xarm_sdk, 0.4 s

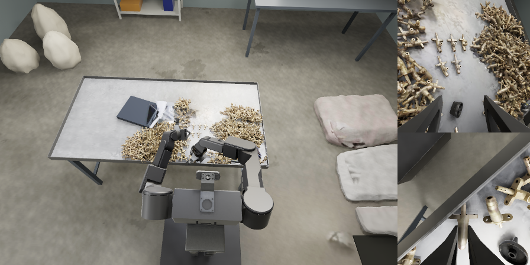R 404 62 28, 1 15 -99, 64 76 12, 11. L 531 138 148, 55 -53 -65, -24 -84 49, 49. Camera -194 29 1373, 52 2 -86, 5 -100 1
right.set_servo_cartesian([404.1, 61.6, 28.2, 173.1, -5.0, 140.4])
right.set_gripper_position(96)
left.set_servo_cartesian([531.4, 137.7, 147.9, 142.9, -35.9, 8.1])
left.set_gripper_position(420)

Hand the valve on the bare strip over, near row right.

right.set_servo_cartesian([405.6, 61.4, 46.8, 173.1, -4.8, 140.3])
right.set_gripper_position(0)
left.set_servo_cartesian([529.1, 131.4, 147.9, 140.6, -35.6, 8.9])
left.set_gripper_position(430)
